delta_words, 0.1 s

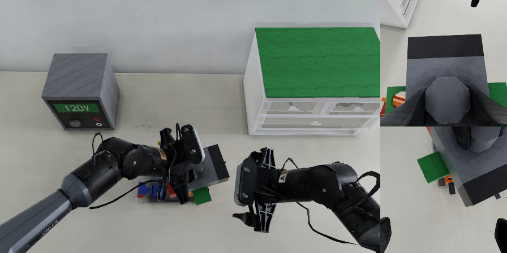R 113 639 214, -49 84 21, 16 -15 98, 99. L 11 642 271, 57 78 26, 29 10 -95, 36. Camera 865, 0 86 51, 100 0 0

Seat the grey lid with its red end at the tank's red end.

R left 2 up 7 away 6 tipaway 2 cw 1 tipleft 1 open 1 L right 13 up 6 near 16 tipaway 2 cw 12 tipright 3 close 36
